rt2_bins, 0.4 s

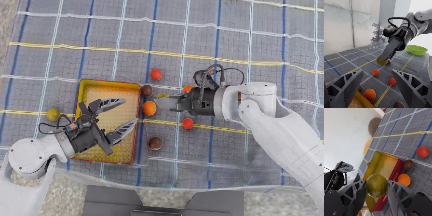R 388 9 155, 11 87 -48, 41 -48 -77, 32. L 347 95 179, 58 -79 -21, -79 -60 8, 53. Camera 148 -12 1035, 25 2 -97, 10 -100 0

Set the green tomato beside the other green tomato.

0 125 148 137 146 136 129 167 128 128 128 128 128 128 83
